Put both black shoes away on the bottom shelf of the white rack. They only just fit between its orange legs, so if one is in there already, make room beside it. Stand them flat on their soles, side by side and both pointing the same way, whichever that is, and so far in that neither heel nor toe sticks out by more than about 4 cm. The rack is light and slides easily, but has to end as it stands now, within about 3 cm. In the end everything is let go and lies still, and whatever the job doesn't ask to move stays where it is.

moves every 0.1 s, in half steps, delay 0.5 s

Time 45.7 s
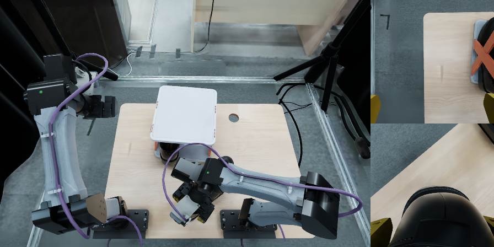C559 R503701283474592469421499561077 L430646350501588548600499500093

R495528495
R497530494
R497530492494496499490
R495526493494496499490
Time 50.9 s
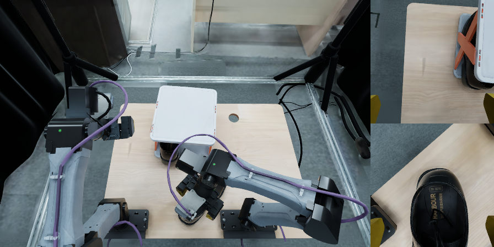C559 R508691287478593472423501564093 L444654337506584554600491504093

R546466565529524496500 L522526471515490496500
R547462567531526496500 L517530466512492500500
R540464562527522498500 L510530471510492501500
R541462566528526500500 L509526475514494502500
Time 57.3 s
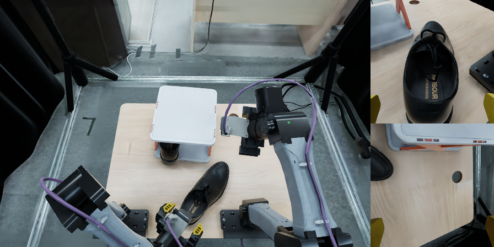C559 R547661338486590541511460591093 L502695280555543572581496441093

R499496504 L495498505
R499496504 L502510502502500500500
R499496504 L508522501501500496500
R500496502 L514540502
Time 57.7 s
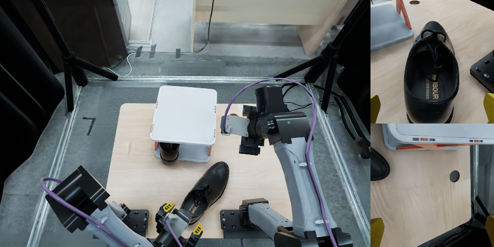C559 R547660339486589543512459590093 L502695280555543572581496441093

R500496502 L522552503
R500496502 L525562508499498496500
R500496502 L527566510499496496500
R500496502 L525562509497498495500
R500496502 L523554509495498493500
R500496502 L519536507495500493500
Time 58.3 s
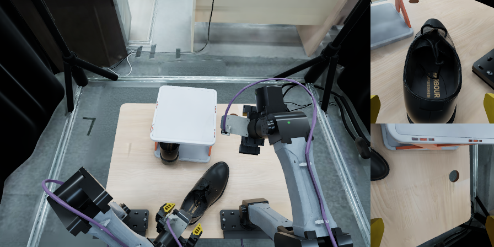C559 R547660339486589543512458590093 L502699281555542572580498440093

R500496502 L518526502495500493500
R500496502 L514512500497500495460
R500496502 L510504499498498498460
R500496502 L506502501498498498460
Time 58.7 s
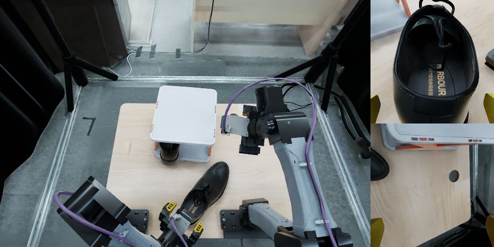C559 R547660339487589543512458590093 L503709284552542574581501442093

L506502501500498500460
L506502501500498500460
L506502501500498500460
L506502501
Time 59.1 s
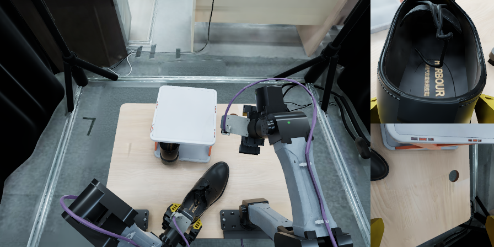C559 R547660339487589543512458590093 L504712284553542573581500441073

L506502501
L508480503505498495490
L509458507509496491490
L502440512508492497490
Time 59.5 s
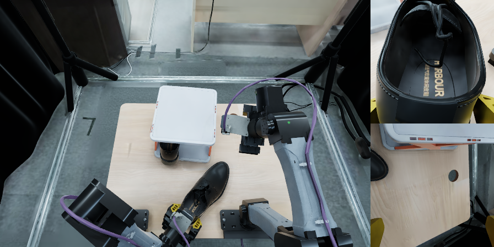C559 R547660339487589544512458590093 L504712284553542574581500441071

L494422515508490501490
L487400518500484502490
L481390524495478503490
L474390527489470507490
L466396530486464510490
L462410527482462514490
L460420527482460516490
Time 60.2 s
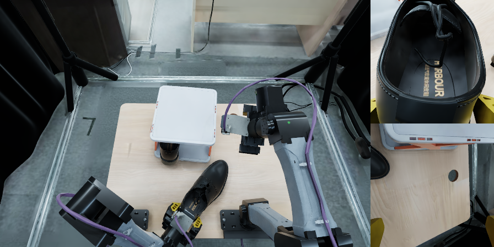C559 R547660339487589544512458590093 L504708285549544575582504443071

L462428525478458511490
L462432523479456509490
L467440520481460505490
L472446516483464504490
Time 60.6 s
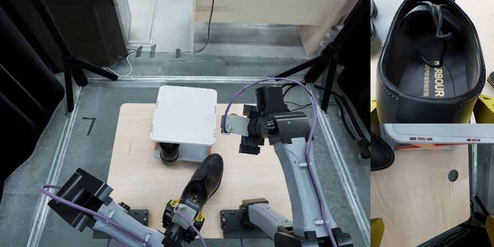C559 R547660339487589544512458590093 L503695286537554576589503455071

L476458515492474503490
L482466514495480503490
L488478511502488500490
L497484510505494497490
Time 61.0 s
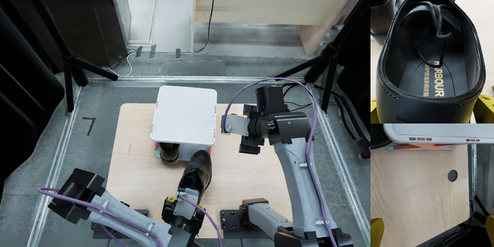C559 R547660339487589544512457590093 L501687289518567572597502474071

L499486508505496495490
L499486508505496495490
L499486508507496495490
L499486508507496495490
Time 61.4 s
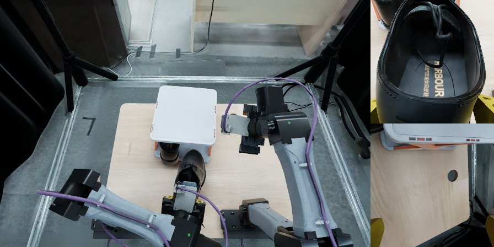C559 R547660339487589544512457590093 L499683289509573568599501486071

L499484508507496495490
L499484508507496495490
L499484508507498495490
L499484508507498495490
L499484508507498495490
L499484508507498495490
L499484508507498495490
L499484508507498495490
L499486508506498497490
L499486508506500497490
L499486508506500499490
L499486508506500499490
L499486508506500499490
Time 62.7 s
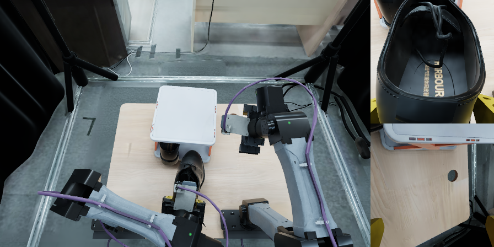C559 R547660339487589544512457590093 L499683289508573567599501487071

L499486508506500499490
L499486508506500499490
L499486508506500499490
L499486508
L499488506
L501490504
L500494502
L500494502
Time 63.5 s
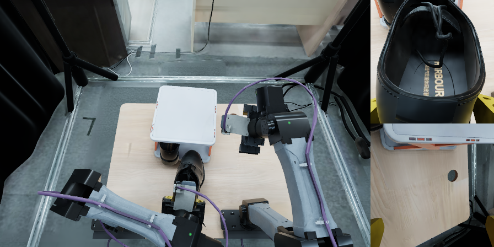C559 R547660339487589544512457590093 L499683290508573568599500488071

L500494502
L500494502
L519506509505502491490
L538516517509504479490
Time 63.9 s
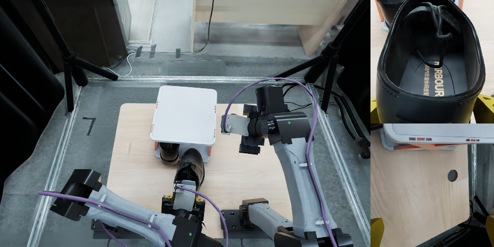C559 R547660339487589544512457590093 L499682290508572569599500488071

L545536539519502476490
L545554555528502476490
L538546548525504481490
L537546552528504484490
L540544558533504482490
L533536551528504486490
L533532553528502488490
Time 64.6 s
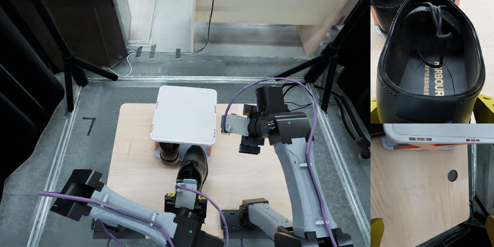C559 R547660339487589544512457590093 L502685294512567573599494489071

L539524556528502484490
L538526564531500482490
L535526569532500484490
L543522567525502481490
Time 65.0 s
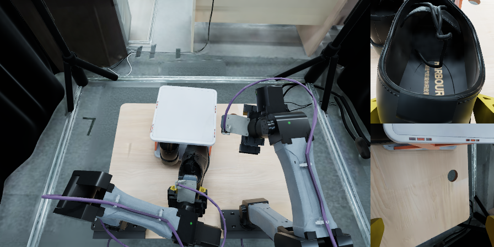C559 R547660339487589544512457590093 L503692302513557581599492489071

L552516566519504480490
L559502569515506476490
L563490571513508476490
L562480575514508474490
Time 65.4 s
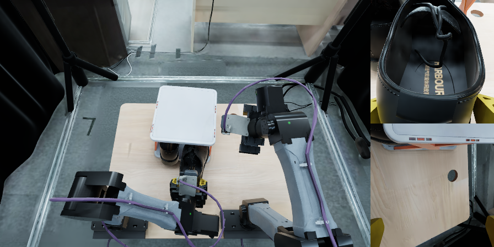C559 R547660339487589544512457590093 L504698311512547587599492490071

L564472577514510472490
L562470575514512472490
L561468573516512470490
L553470554514514472490
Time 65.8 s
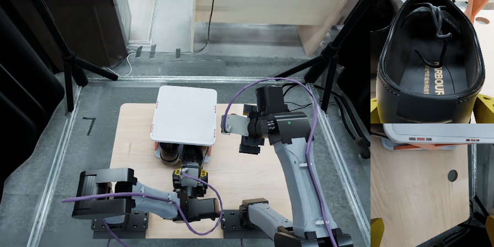C559 R547660339487589544512457590093 L506703322511541591599492491071

L547474539512514471490
L540486520508514473490
L533500509504512474490
L530518500499514480490
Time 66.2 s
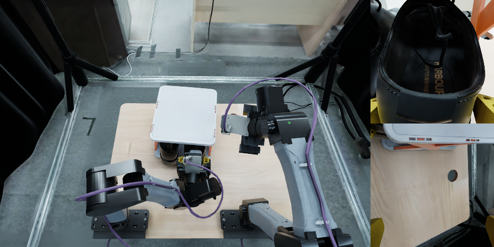C559 R547660339487589544512457590093 L509703335510536593599491493071

L527532496496516485490
L527524496496516485518
L529512496496516485518
L529504496494514483515
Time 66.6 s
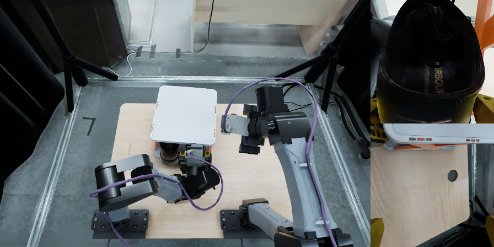C559 R547660339487589544512457590093 L510704341509533594599492493071

L525508495494514487500
L514510484493510491500
L504512472493506493500
L499510447491506495500
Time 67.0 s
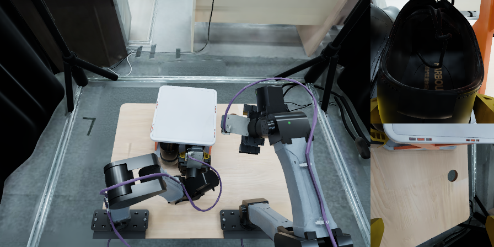C559 R547660339487589544512457590093 L510709340509534594600495492079

L498506425489506492500
L498496415487506492506
L491490418487504492506
L488484428487500494500
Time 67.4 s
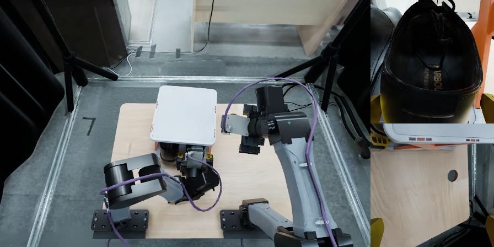C559 R547660339487589544512457590093 L510709340508534594600495493087

L483482433487500494500
L484486443484498496500
L484496453484498498500
L487502462484498498500
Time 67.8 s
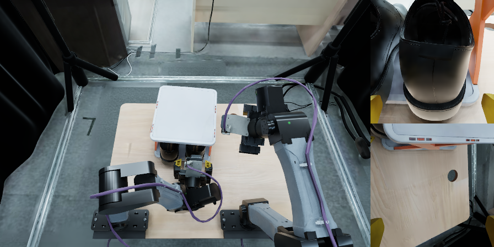C559 R547660339487589544512457590093 L508708330508534594600498493091

L488506468486500498500
L491512475486502496500
L499512476484502496500
L509512475485504494500
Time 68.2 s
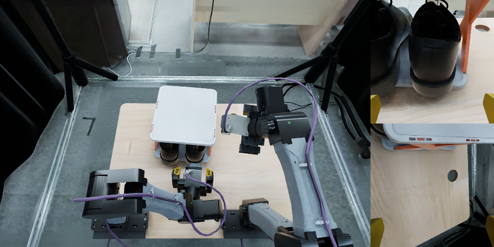C559 R547660339487589544512457590093 L508702321508535593600496493092

L516510474483504492500
L513514478483504492500
L506520483485502494500
L502524486486502496500
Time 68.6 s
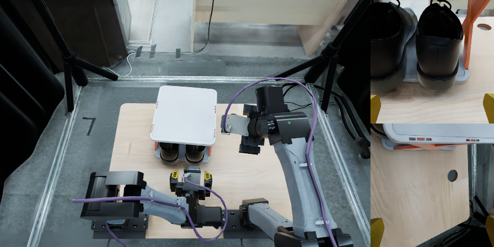C559 R547660339487589544512457590093 L506700318506535593600498494092

L502524486486504496500
L504524486486504496500
L504524486486504496500
L504524486486504496500
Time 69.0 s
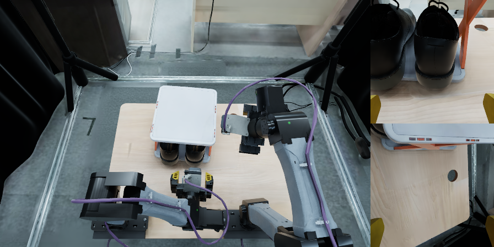C559 R547660339487589544512457590093 L506699317507535593600497494092

L504524486486504496500
L504524486486504496500
L504524486486504496500
L504524488486504496500
L501522490486502496500
L501518492488502496500
L503514492490502497500
L503512494490502497500
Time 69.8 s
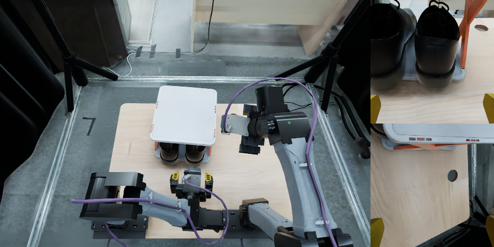C559 R547660339487589544512457590093 L506699316507535593600497494092

L503512494490500497500
L503512494490500497500
L503512494490500499500
L503512494492502499500
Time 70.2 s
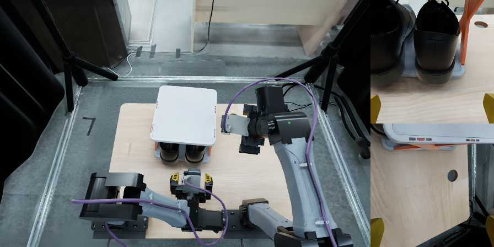C559 R547660339487589544512457590093 L506700316508537593600496493092

L503510494492502499500
L503510496492500499500
L503510496492500497500
L503510494492500497500
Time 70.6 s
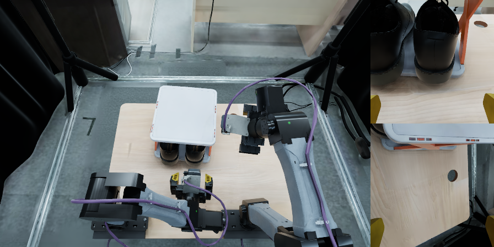C559 R547660339487589544512457590093 L506700315508537592600496493092

L503510494492502499500
L503510496492500499500
L503510496492500499500
L503510494492500497500
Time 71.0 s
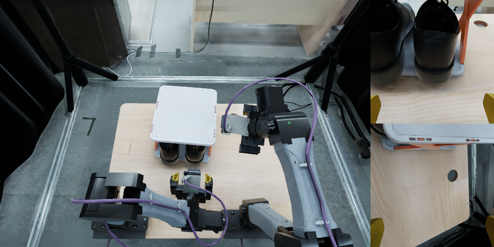C559 R547660339487589544512457590093 L506700315508538592600496493092

L503510494492502499500
L503510496492502499500
L503510496492500499500
L503510496492500499500
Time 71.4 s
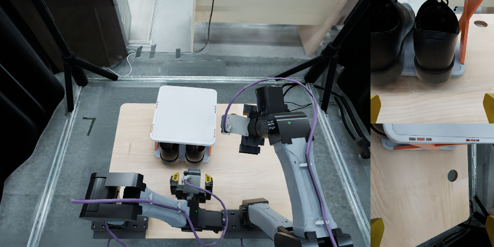C559 R547660339487589544512457590093 L506700315508538592600496493092

L503510496492500499500
L503510496492500499500
L503510494492502499500
L503510496492502499500
L503510496492500499500
L503510496492500499500
L503510496492500499500
done
